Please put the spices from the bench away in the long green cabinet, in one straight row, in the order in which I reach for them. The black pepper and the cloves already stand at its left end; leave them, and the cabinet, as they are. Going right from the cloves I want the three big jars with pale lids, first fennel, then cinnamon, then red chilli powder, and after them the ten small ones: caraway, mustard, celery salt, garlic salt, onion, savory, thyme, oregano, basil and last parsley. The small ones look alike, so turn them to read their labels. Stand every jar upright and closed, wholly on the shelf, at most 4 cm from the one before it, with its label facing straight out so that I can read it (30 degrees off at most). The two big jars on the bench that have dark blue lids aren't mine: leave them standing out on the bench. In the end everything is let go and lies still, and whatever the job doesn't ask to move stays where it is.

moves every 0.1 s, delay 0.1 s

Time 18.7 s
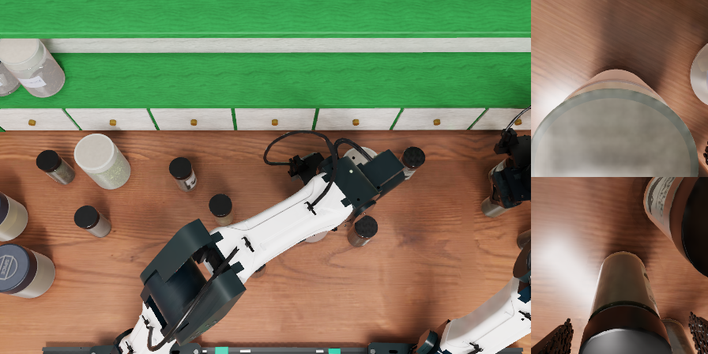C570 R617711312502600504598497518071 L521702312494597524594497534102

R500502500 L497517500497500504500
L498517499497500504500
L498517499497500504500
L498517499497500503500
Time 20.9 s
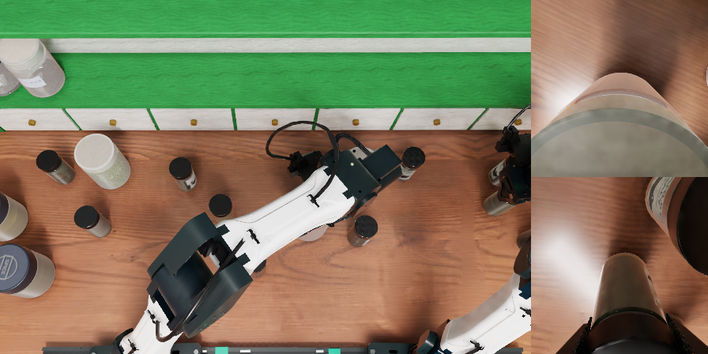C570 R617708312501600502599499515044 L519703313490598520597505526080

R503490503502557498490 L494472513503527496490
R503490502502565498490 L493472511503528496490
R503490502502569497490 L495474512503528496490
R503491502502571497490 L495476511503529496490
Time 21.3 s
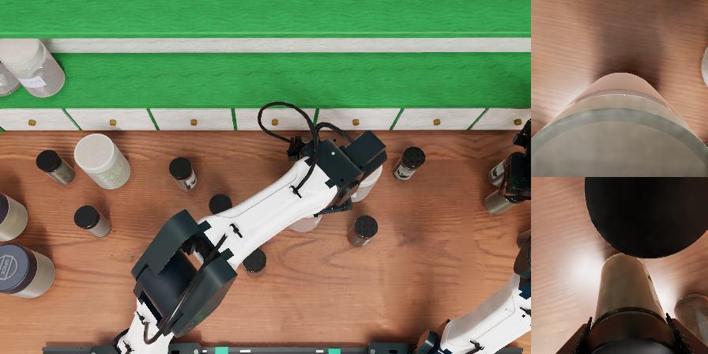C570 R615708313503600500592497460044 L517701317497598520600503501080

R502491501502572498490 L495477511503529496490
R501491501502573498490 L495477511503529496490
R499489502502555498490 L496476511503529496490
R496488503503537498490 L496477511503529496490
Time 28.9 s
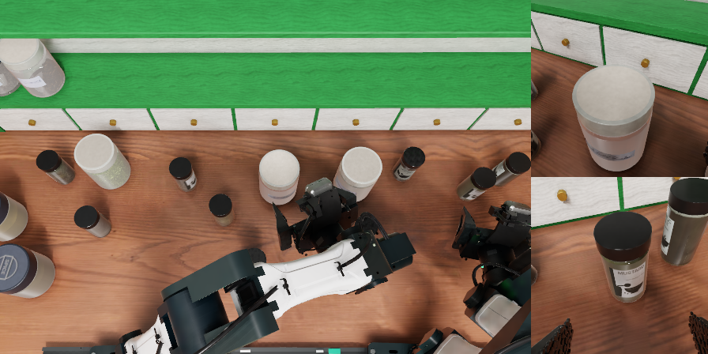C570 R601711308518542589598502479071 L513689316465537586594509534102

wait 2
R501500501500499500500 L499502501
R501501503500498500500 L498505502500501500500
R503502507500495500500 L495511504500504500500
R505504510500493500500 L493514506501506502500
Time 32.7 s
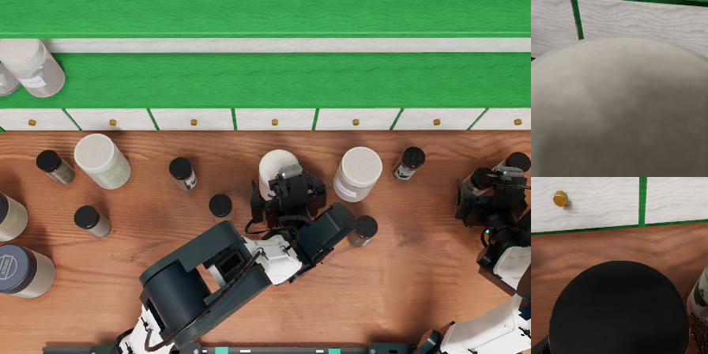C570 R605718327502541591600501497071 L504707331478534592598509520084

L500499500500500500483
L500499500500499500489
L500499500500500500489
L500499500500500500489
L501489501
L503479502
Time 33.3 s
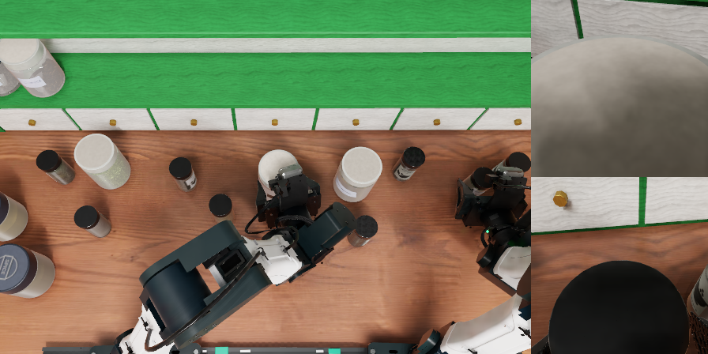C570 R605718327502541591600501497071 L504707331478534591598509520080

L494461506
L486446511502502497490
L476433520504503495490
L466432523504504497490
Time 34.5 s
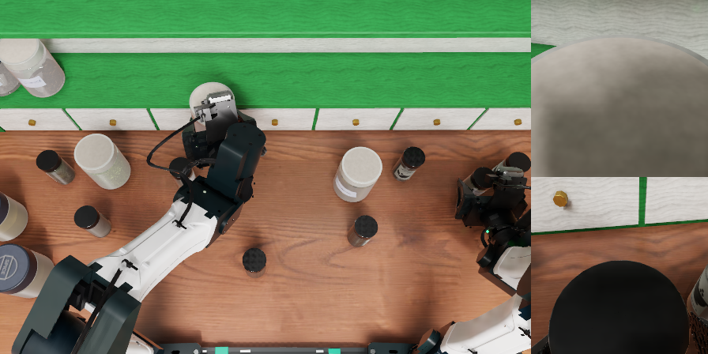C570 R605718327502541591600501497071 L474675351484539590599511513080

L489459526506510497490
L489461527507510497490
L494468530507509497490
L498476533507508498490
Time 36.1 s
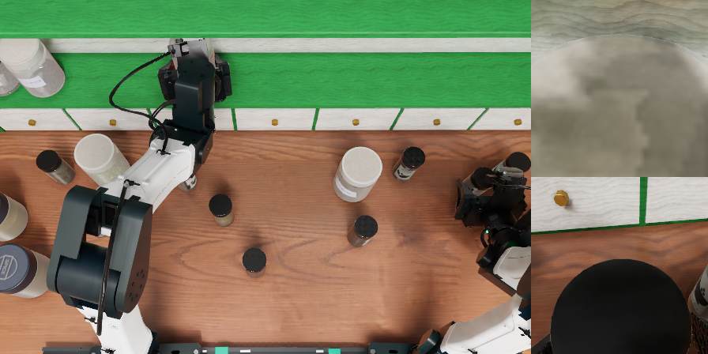C570 R605718327502541591600502497071 L465677381492535593600508505088

L503502500500502500515
L503502500
L503502500
L503503500
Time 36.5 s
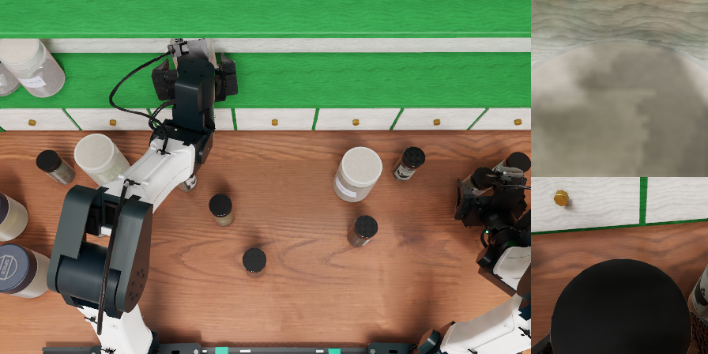C570 R605718327502541591600502497071 L465676381492535593600507505102

L503503500
L502503500
L502502495
L502502491
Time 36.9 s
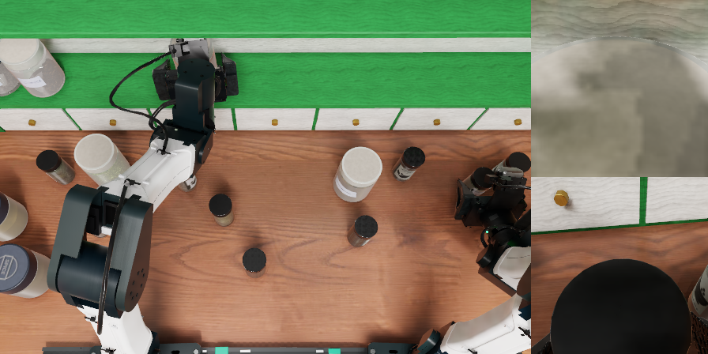C570 R605718327502541591600502497071 L465677381494535593600507504102

L502500480
L504492472
L503480467503501499500
L505466466505501498500
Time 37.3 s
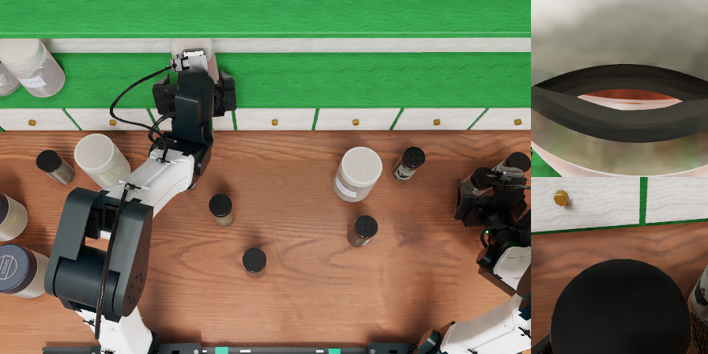C570 R605718327502541591600502497071 L464683374494540591600509503102

L503464466505502498500
L500468466503503498500
L497474466501504498500
L496476466500506498500
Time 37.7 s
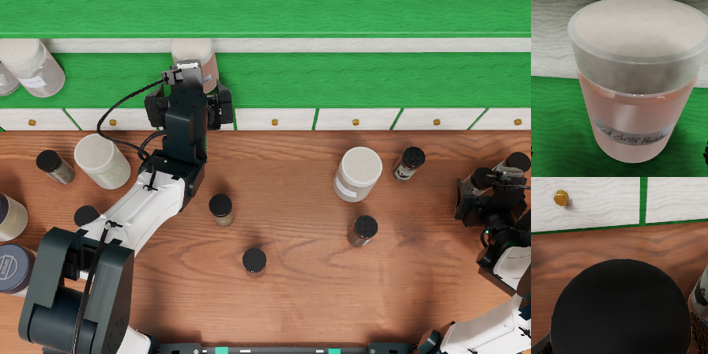C570 R605718327502541591600502497071 L463675363496539592600508501102

L495475467500507498500
L493475468501507499500
L495480478502505499500
L496483480501505499500
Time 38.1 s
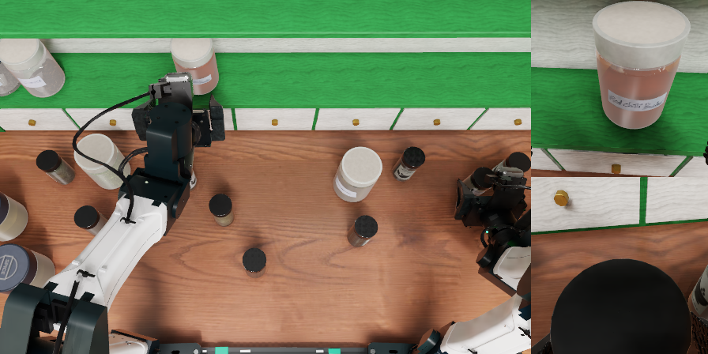C570 R605718327502541591600502497071 L461670354502540592600507495102

L496487481500505499500
L494487479500504500500
L496485484502503499500
L497487486502503500500
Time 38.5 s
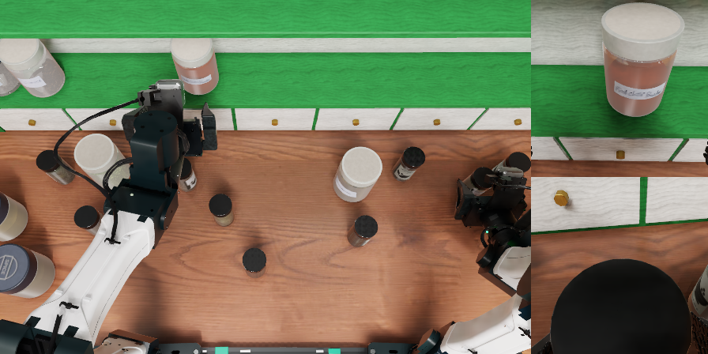C570 R605718327502541591600502497071 L460668349506541591599507491102

L497490487501503500500
L497491487
L497490487501503499500
L497490487
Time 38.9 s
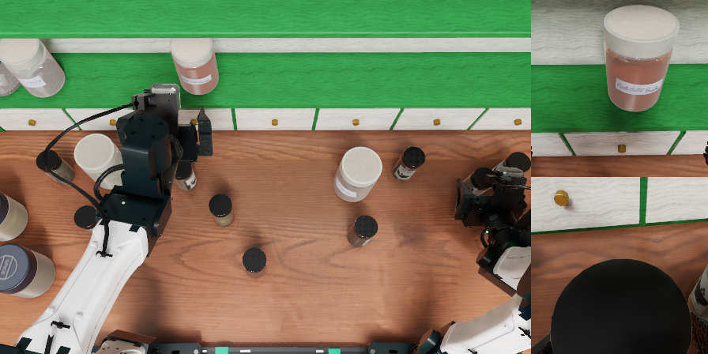C570 R605718327502541591600502497071 L459666347508542590599507488102

L497490487
L498491490
L498492492
L499495494
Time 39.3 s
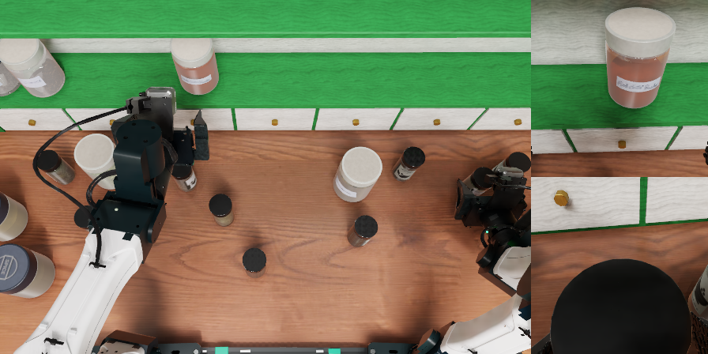C570 R605718327502541591600502497071 L458665345509542590599506487102

L499495494
L499495495
L499495495
L499495496
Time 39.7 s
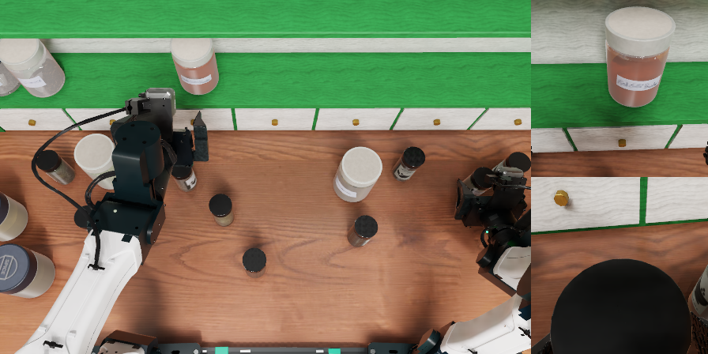C570 R605718327502541591600502497071 L458665344509541591599506487102

L499497497
hold
hold
hold
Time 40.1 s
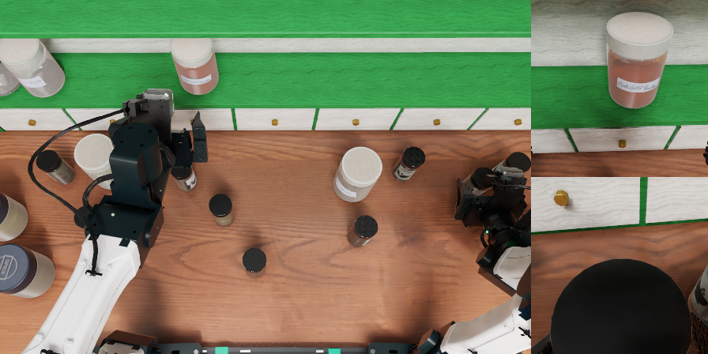C570 R605718327502541591600502497071 L458664343509541591599506487102

hold
R500500500500500500460 L500500500499501500500
R500500500500500500460 L501501500
R500491500500500500460 L501499500
R500483500500500500460 L502498500499500500500
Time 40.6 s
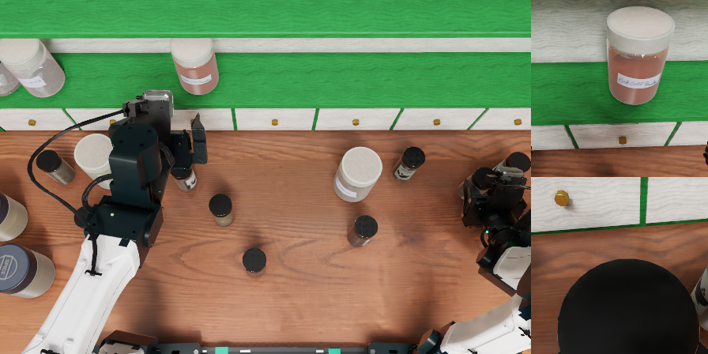C570 R604718326502542591600502497043 L458665343510542590599506486102

R496469503501500499460 L502499500
R492458508503500498460 L502497500
R490452512504500497490 L502495501500500500500
R488453515504501497490 L502495500
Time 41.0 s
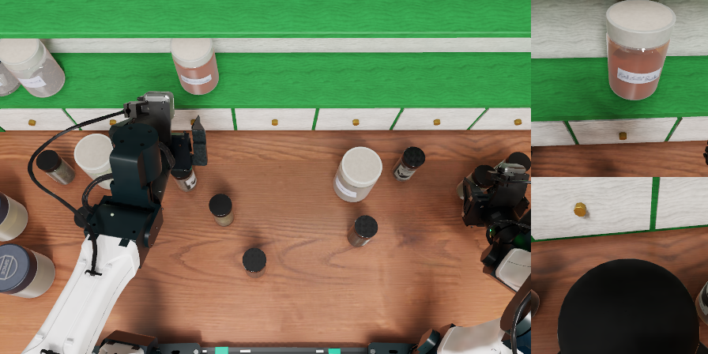C570 R599710325499544590600504499043 L458666342510544589599506486102

R487454518504502497490 L503494500500500500500
R486452521504503497490 L503493501500500500500
R495462518504504497490 L502492502
R494463518505504497490 L503490502501500500495
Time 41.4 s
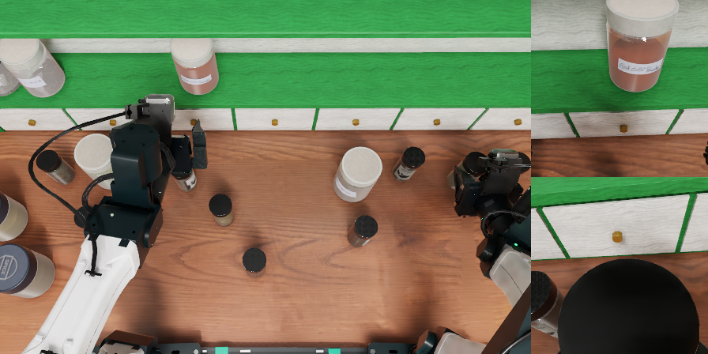C570 R592699328497544590600504502043 L458668341509547588599506486102

R489463518504504497490 L504489502501500500495
R482459519504503497490 L504489502500500499500
R483456521505504497490 L506487502500501499500
R483460520505505498490 L507485502500501499500
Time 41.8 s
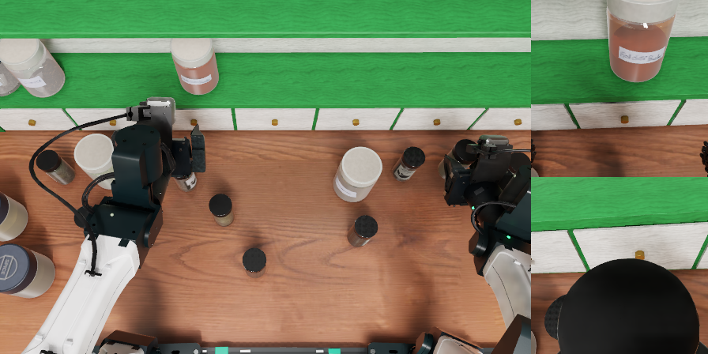C570 R584692331496545589600503503043 L457670340509551585599506486098

R482467520505505498490 L508485502500501499494
R480470519504505498490 L509485501500501499494
R476472520504505498490 L510486501499501499492
R473471521505505498490 L510487500498501499494
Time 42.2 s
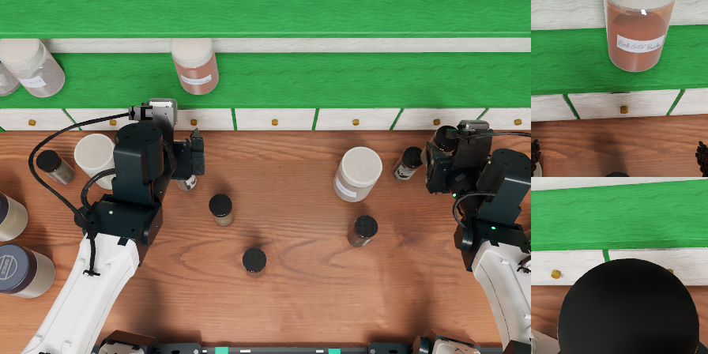C570 R573688335494545589600503505043 L458671338509556582599507484090

R472470522505506499490 L510486501498501498500
R483474519505506499490 L509486503
R482477519505507500490 L509487503500500498495
R477480520504506499490 L510490501498500498495
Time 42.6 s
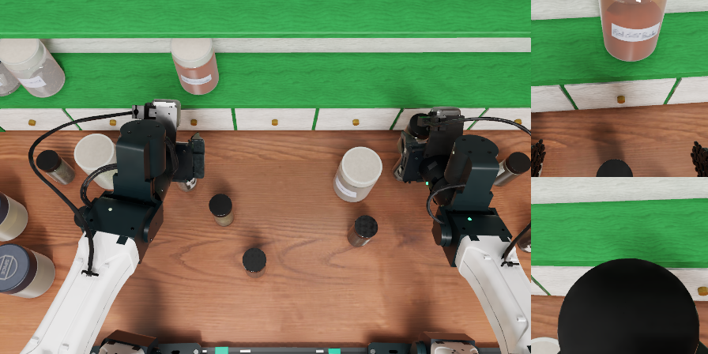C570 R562683338494544590600502506043 L459671337510560579598506483085

R468481522503505500490 L510491500497500498500
R479482520503506500490 L509490503
R480483519503507500490 L509491503498500498494
R476484520503507500490 L510493502497500498494
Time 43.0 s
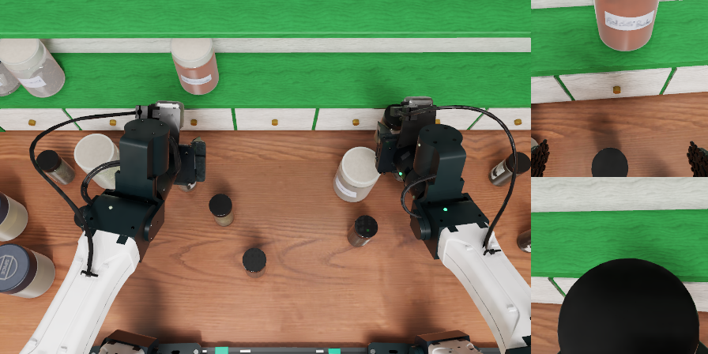C570 R551682342493544589600501507043 L460672335510565576598506482079

R467483522504505500490 L511494502496500499500
R477484519504506500490 L510494504
R477485519504507500490 L509494504497500498500
R474484520504507500490 L508495502496500499500
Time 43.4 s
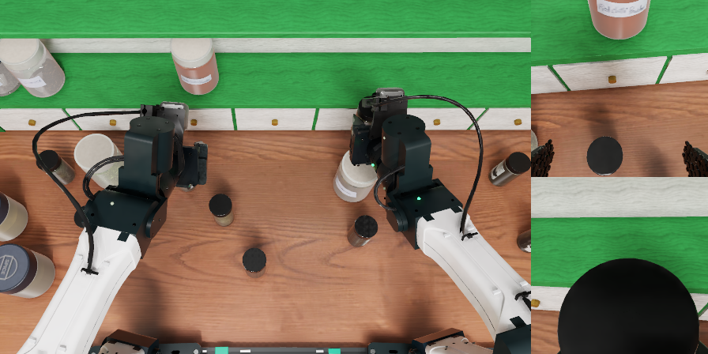C570 R540681345493544589600501507043 L462673333511569571598505481077

R465485522504506500490 L510495502496500499500
R476485519504506500490 L510494504
R476486519503506501490 L510494504498499498500
R472486520503507501490 L509496502496499499500
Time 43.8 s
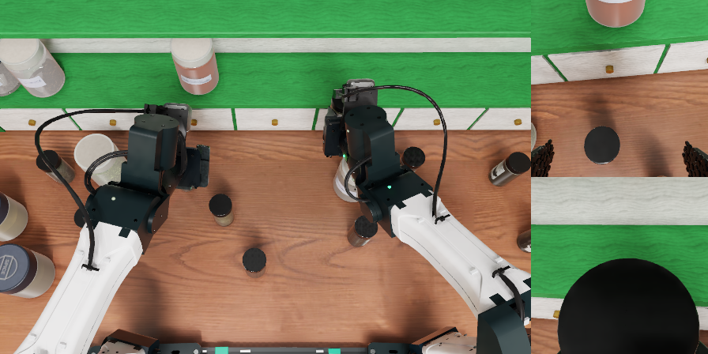C570 R529680349494545589600500507043 L463674332511573568598505480077

R463485522504506501490 L510496501495500499500
R472486518504506501490 L509495503497500499500
R477487517504506501490 L509494504498500498500
R477488518504507501490 L509495504497499498500
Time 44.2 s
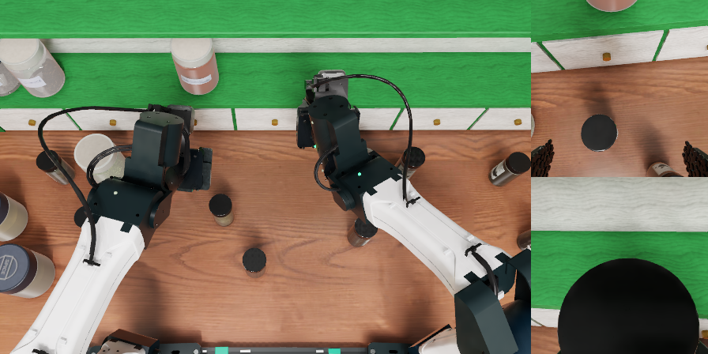C570 R518679353494545589600500507043 L463675330510577563598504479077

R471489521504506501490 L510496503497499499500
R469491521504506501490 L511496503497500499500
R472494524504506501490 L510497502496500499500
R474496526504506501490 L510496502496500499500
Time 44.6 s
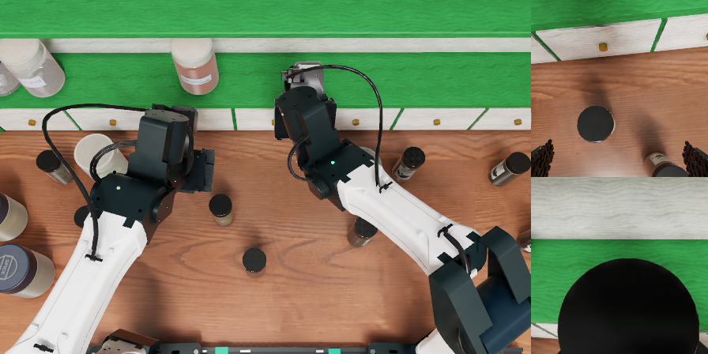C570 R507679357495544590600500506043 L464676329510581558598504478077

R486501533504506500490 L510496503496500499500
R496505538503505500490 L511496503497500499500
R501506541503505500490 L511497503497500498500
R502503543504504501490 L511498502496500498500
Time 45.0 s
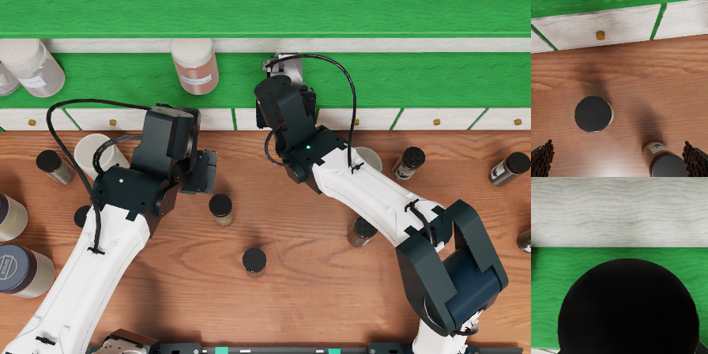C570 R502684365496545589600500504043 L465677327509584553597504477077

R503501543504503501505 L511497502496499499500
R502501541504502501500 L511497502496500499500
R501504533504502501500 L511497502496500499500
R501508525503501500500 L510497502496499499500
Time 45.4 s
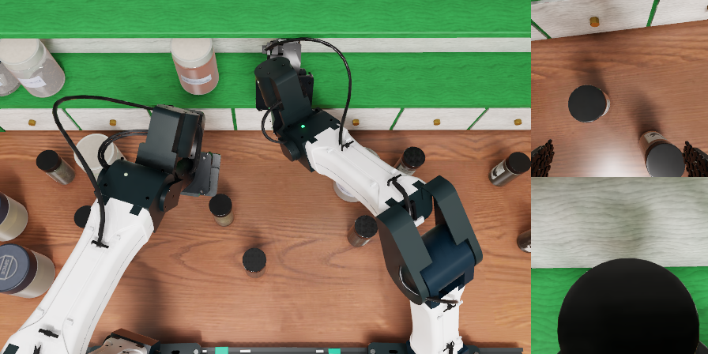C570 R503687376498544590600501502043 L466679325509587548597503477077

R497505515503501500500 L511497502496499499500
R492500509 L511498502497499499500
R494500508502502500529 L511498503497500499500
R496500508502502500530 L511498502496500499500
